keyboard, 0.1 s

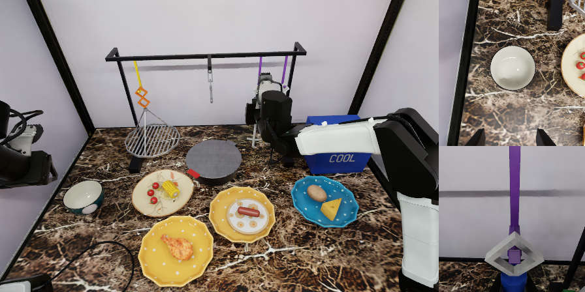R 117 400 693, -6 6 100, 100 1 6, 18. L -422 426 397, -6 87 50, 99 0 11, 46. Camera 659, -1 65 76, 100 2 0

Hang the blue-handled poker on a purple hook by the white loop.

R> x7 L> x1
